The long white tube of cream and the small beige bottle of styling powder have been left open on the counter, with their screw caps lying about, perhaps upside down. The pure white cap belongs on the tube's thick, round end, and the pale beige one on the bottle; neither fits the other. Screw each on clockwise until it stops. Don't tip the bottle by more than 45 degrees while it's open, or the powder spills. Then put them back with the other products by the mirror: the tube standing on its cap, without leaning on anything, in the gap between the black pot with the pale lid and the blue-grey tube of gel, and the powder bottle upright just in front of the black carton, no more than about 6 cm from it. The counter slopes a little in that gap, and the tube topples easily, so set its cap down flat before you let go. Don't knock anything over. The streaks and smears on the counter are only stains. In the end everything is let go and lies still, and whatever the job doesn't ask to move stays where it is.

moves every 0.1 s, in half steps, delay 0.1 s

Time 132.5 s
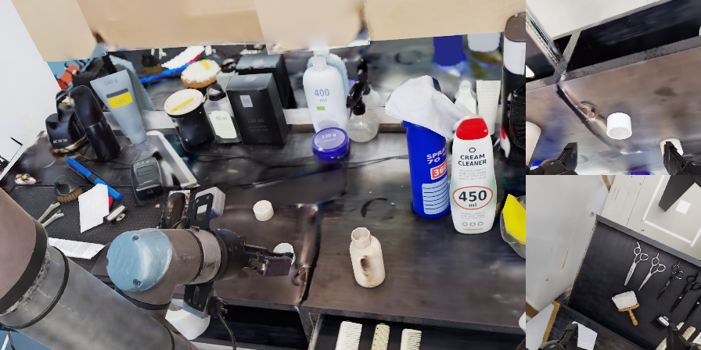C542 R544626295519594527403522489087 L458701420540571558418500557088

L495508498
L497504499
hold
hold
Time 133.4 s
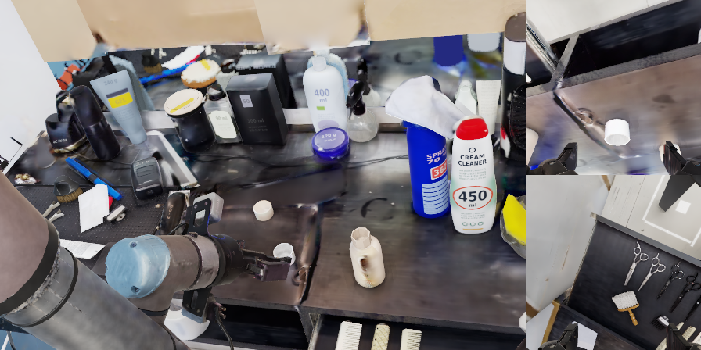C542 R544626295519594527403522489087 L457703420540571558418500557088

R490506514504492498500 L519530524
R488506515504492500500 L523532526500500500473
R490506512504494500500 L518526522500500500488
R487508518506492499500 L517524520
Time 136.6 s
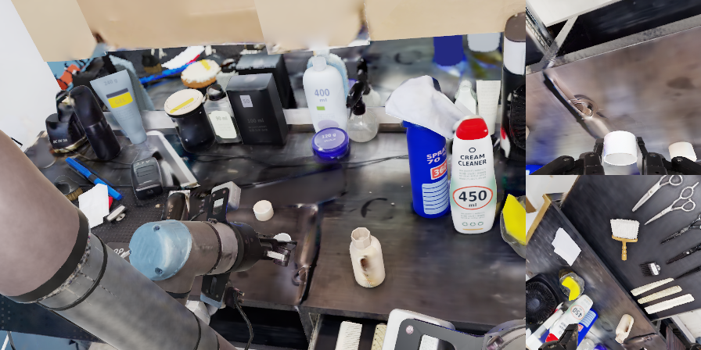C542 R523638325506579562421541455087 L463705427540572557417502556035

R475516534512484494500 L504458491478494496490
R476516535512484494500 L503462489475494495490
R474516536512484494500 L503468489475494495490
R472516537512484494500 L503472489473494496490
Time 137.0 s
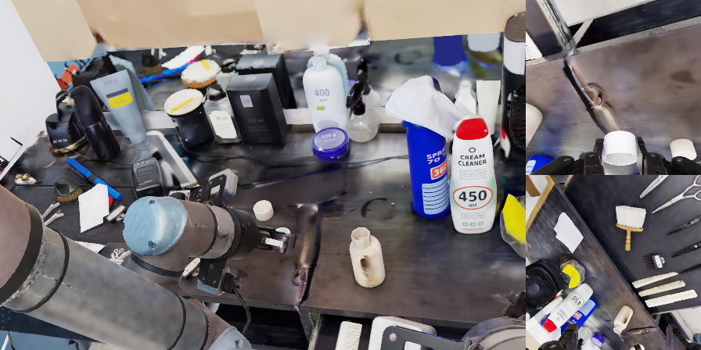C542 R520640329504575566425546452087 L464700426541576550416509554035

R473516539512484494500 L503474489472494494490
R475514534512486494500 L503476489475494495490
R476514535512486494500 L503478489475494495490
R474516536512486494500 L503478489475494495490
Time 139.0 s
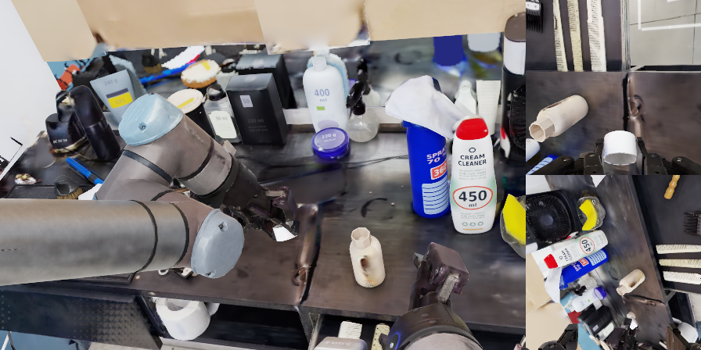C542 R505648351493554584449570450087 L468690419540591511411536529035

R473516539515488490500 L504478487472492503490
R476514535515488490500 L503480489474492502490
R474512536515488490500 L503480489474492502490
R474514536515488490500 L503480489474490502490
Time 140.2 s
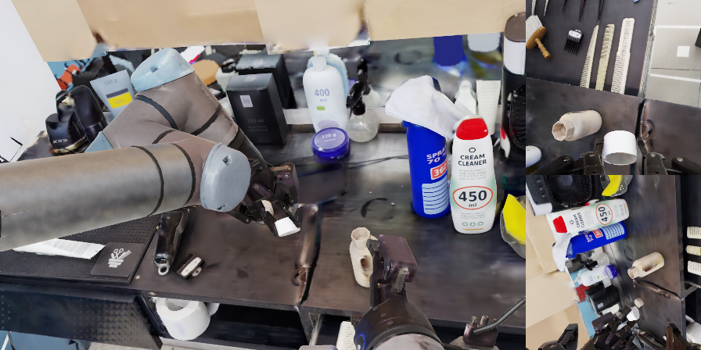C542 R496653364487540591465584458087 L470683415537592485408538509035

R476514535515490490500 L502482487474492507490
R474514536515490490500 L502482487474492507490
R472514537517490489500 L502482487472492508490
R473514539517490489500 L502480487473490509490
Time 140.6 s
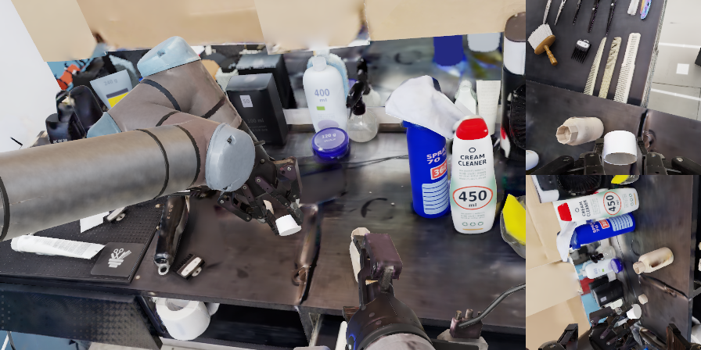C542 R493655368484534593470588462087 L470681414535591477407536502035

R476514535515492490500 L503482489475492508490
R476514535515492490500 L503482489475492508490
R474514536515492490500 L503482489475492508490
R474514536517492489500 L503480489475492508490
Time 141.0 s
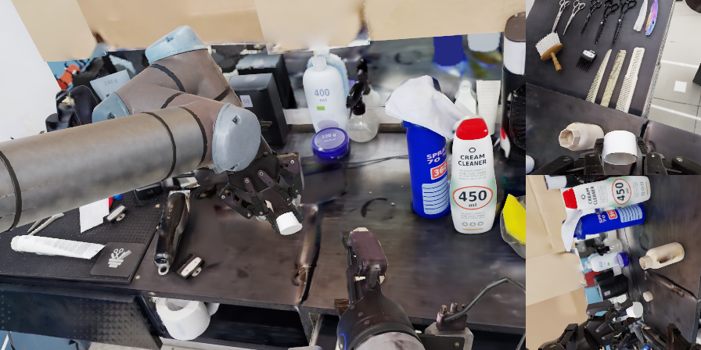C542 R490657372482529594475591467087 L471679412533589469406533495035

R473516539517492489500 L502480487473492509490
R476514535517494489500 L503482489478492509490
R476514535517494489500 L503482489476492510490
R476514535517494489500 L503482489476492510490
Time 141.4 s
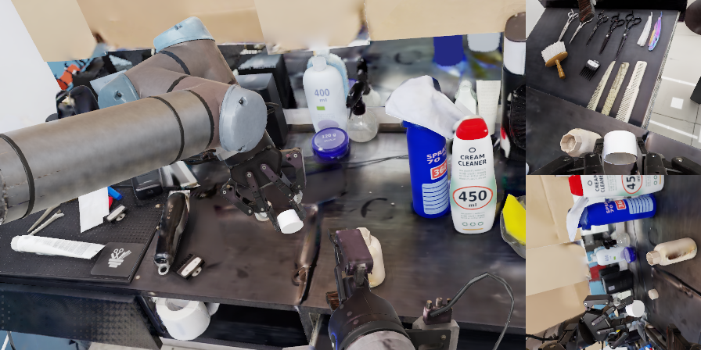C542 R487658377480523595480594473087 L472677411530587461405528489035

R475516538517494489500 L502480487474492511490
R475516538517494489500 L502480487474492511490
R477516534515494490500 L502480487477492512490
R478516536515494490500 L503480489477494512490
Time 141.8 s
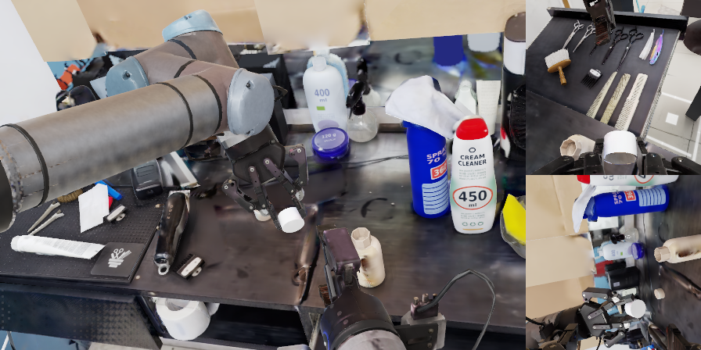C542 R484660381479518596485597479087 L472675410528584453404523484035

R480514535515494490500 L503482489479494511490
R480514535515494490500 L503482489479494511490
R482514534515494490500 L503484489480494510490
R483512532513496491500 L503484489480494510490
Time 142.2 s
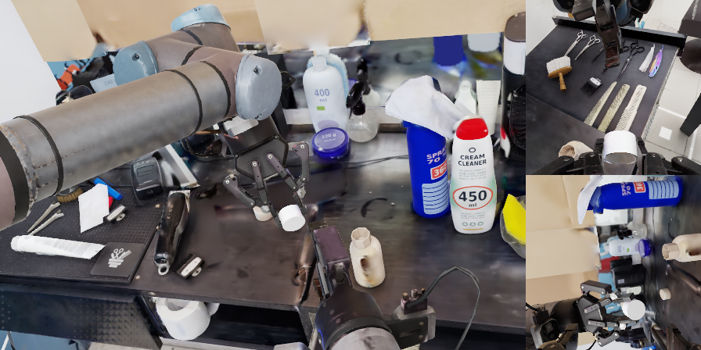C542 R481662385477513597489598485087 L473673408525581447403517480035

R485512528513496491500 L503486492482494509490
R488510524510498493500 L501488493486496507490
R491508521508498494500 L501488493488496506490
R492508520508498494500 L502490495488498506490
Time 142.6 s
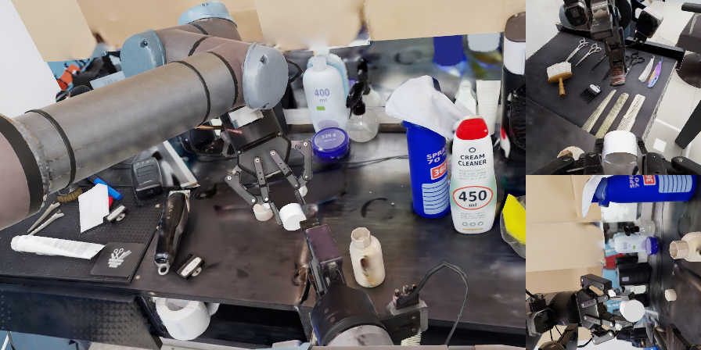C542 R479663389476508597493599490087 L474671407523578442403512477035

R494508519508498494500 L502490495489498506490
R494508519506498495500 L502490495490498507490
R496508518507498496500 L500492496490498507490
R495506516507498496500 L500492496492498506490
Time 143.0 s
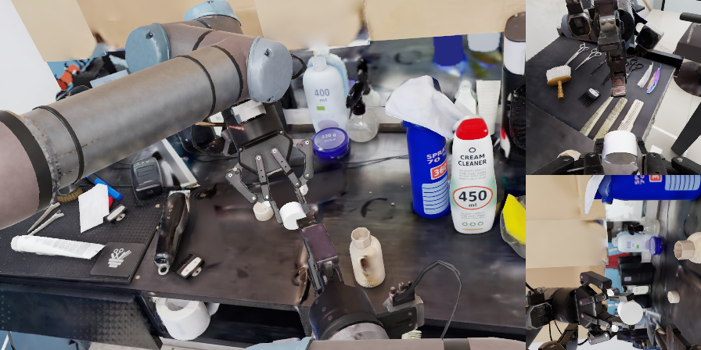C542 R478664391476506597496600493087 L474670407522576438403508476035

R496506513505498497500 L502492495491498505490
R496506513505498497500 L500492496493498504490
R495506512 L502494495493498504490
R497504511505498497500 L500494496493498504490
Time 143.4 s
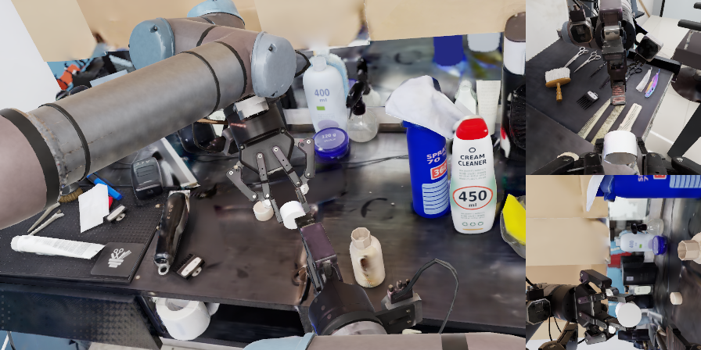C542 R478664392475504597497600495087 L474670407520574436403505475035

R497504511 L500494496495498503490
R496504509 L501494497495498503490
R497504508503500496500 L501494497
R497504508 L501494497495498503490
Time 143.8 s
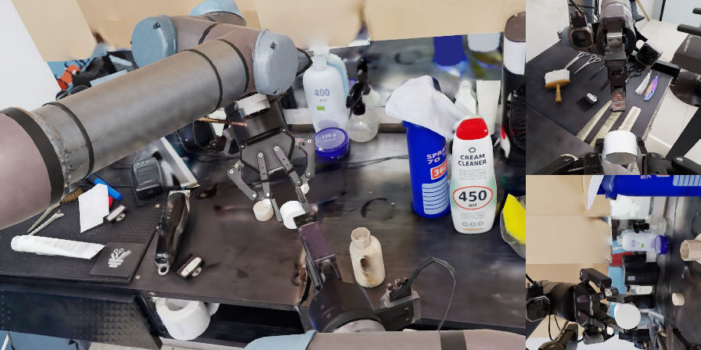C542 R478665394474503597498600497087 L474669406520573435403504475035

R497504508503500496500 L501496497
R497504508 L500496496495498503490
R497504508504500498500 L500496496
R497504508 L501496497495498503490
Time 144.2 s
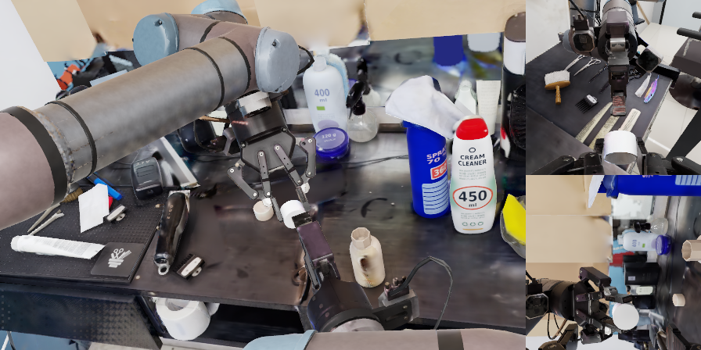C542 R477665395474502597499600498087 L474669406520572433404502474035

R497504508504498498500 L499496498
R498504510 L500496500
R499504507
R500502504
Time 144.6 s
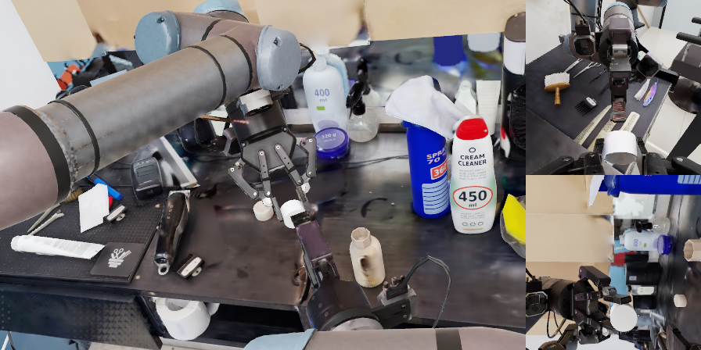C542 R477665395474501597500600499087 L474668405519571432404500473035

R502502504
hold
hold
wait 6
R497502508502500499465
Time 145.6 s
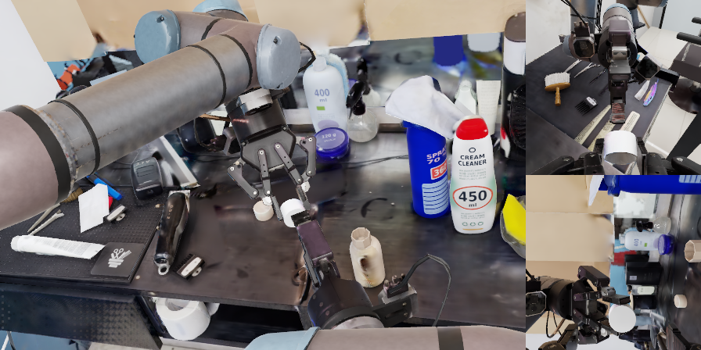C542 R477666396474501596500600499087 L474668406519571432404501473035

R497502515502500499465
R496504522503500501465
R495504525
R496506527503500501479
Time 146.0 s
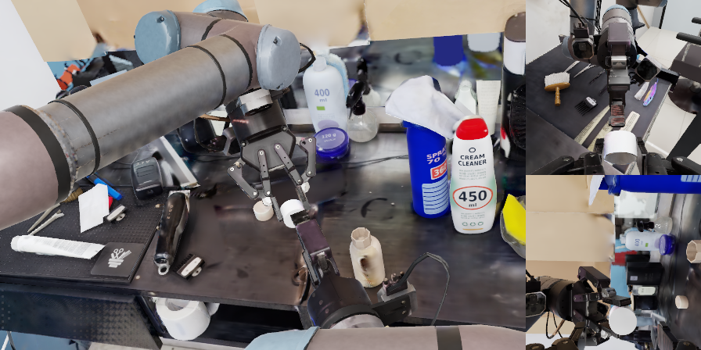C542 R477666397473500596500600500066 L474668406519571432404501473035

R495504525503500501494
R496504522
R495502521
R494502519
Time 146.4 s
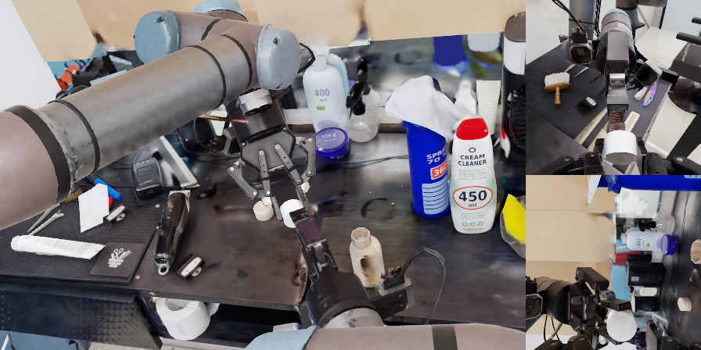C542 R476666400473499596500600501053 L474668406519571432404501473035

R496500518
R495500516
R496500513
R496500513
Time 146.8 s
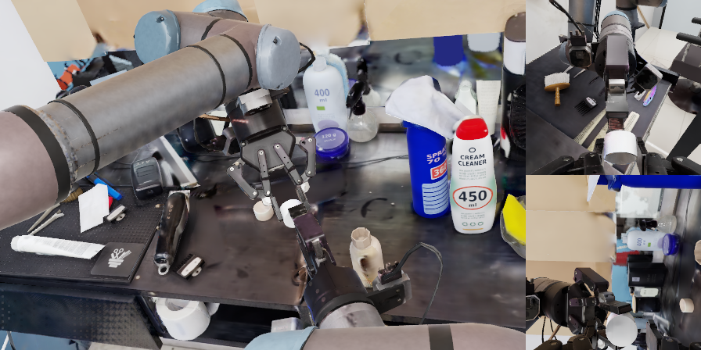C542 R476666403473498596500600502053 L474668406519571432404500473035

R497500511
R497500511
R496500509
R496502509
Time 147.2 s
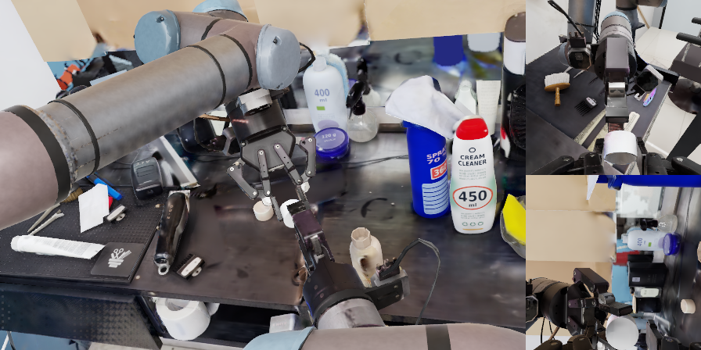C542 R476666404473498596500600502053 L474668406519571432404500473035

R496502509
R497502508
R497500508
R497500506
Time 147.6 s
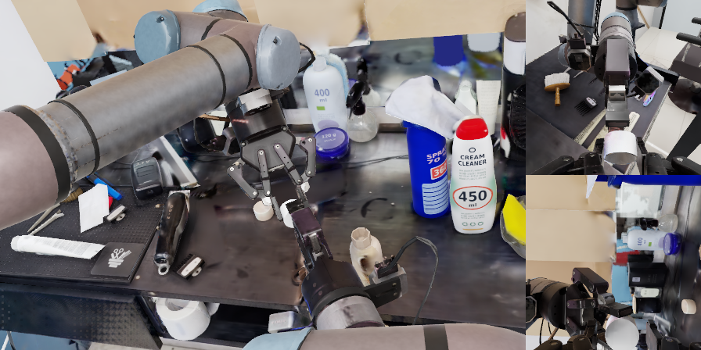C542 R475666405473498596500600502053 L474668406519571432404500473035

R497500506
R497500506
R497500508
R497500508
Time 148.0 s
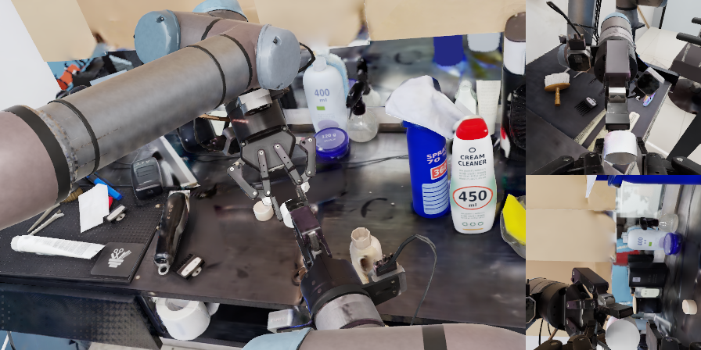C542 R475666406473498596500600502053 L474668406519571432404501473035

R498502505
R497502504
hold
R498500501498500501460
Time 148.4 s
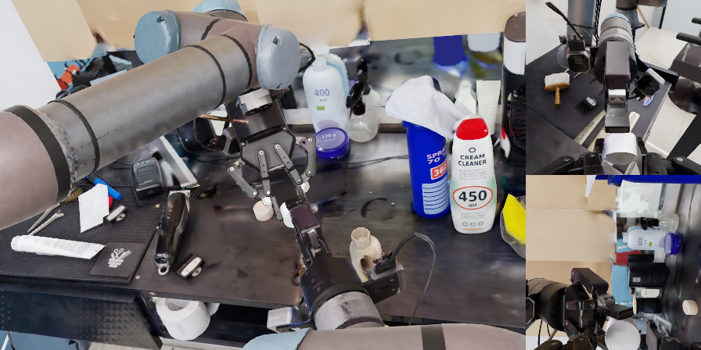C542 R475666406473498596500600502053 L474668406519571432404501473035

R498500501498500501460
R498500501498500501460
hold
R500498500500500500461
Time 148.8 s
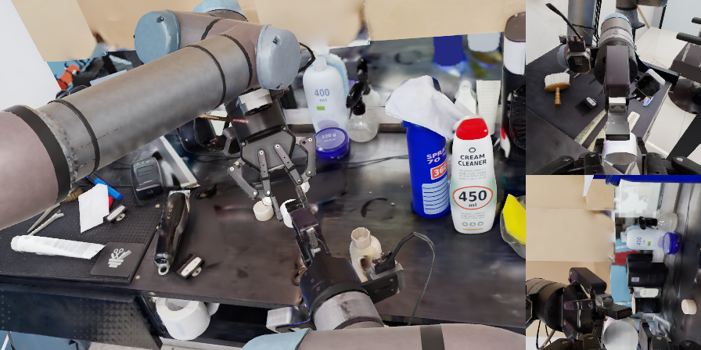C542 R475667407473499596500600501037 L474668406519571432404501473035

R500498500500500500465
R500498500500500500465
R500498500500500500465
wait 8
L501500497498500501520
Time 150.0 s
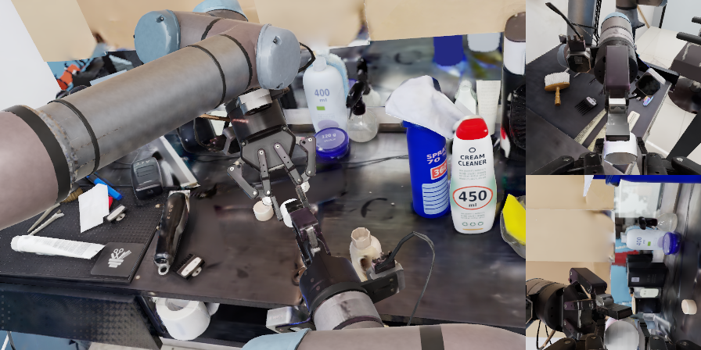C542 R475667407474499596500600501035 L474668406519571432404501473035

L501500497498500501520
L501500497498500501520
L501500497498500501520
L501502497498500501520
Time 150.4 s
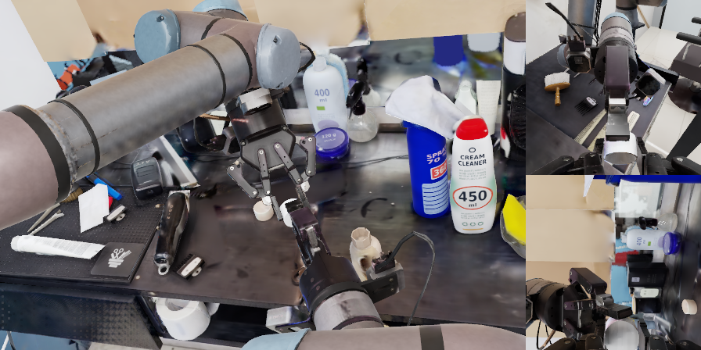C542 R475667407474499596500600501035 L474668406519571432404500473041

L500502500500500500506
hold
hold
hold
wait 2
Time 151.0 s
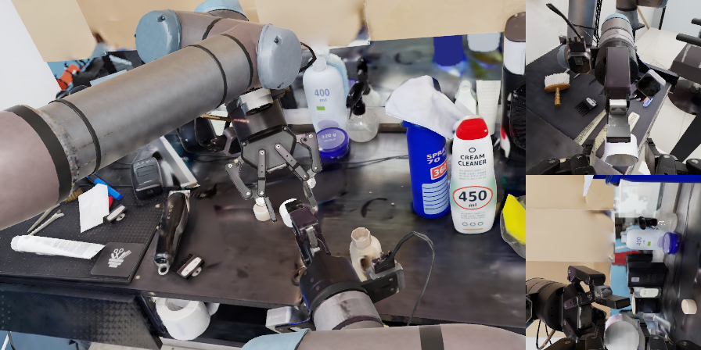C542 R475667407474499596500600501035 L474668406519571432404500473054

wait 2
L495492507
L495482516
L492474524501500502534
L492468531500500500534
L491466534498500501534
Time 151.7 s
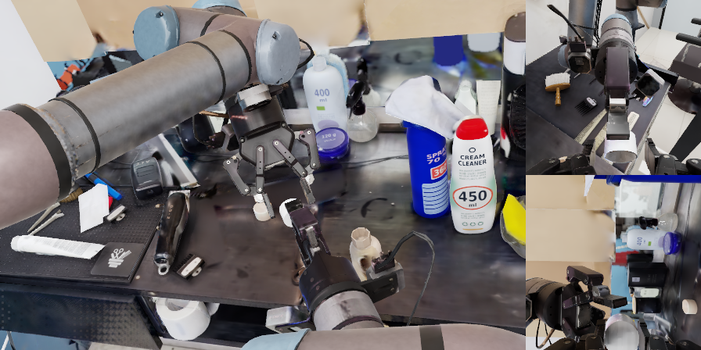C542 R475666407474499596500600501035 L474667407519571432404500473054

L491466534498500501534
L489464535500500500527
L489464535500500500512
L489464535
